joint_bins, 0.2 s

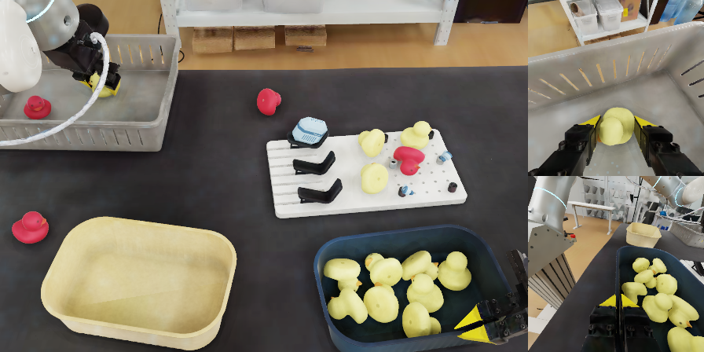R joints -11 -16 15 138 3 62 -97, 405 -209 54, -3 77 -64, 99 12 10, 5. L joints 7 -66 12 42 24 44 27, 927 338 20, 36 -16 -92, -39 -92 1, 46. Camera 101 35 683, 67 0 -75, -1 -100 -1

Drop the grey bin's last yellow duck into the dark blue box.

128 128 128 128 128 128 128 0 122 136 128 131 128 121 126 0
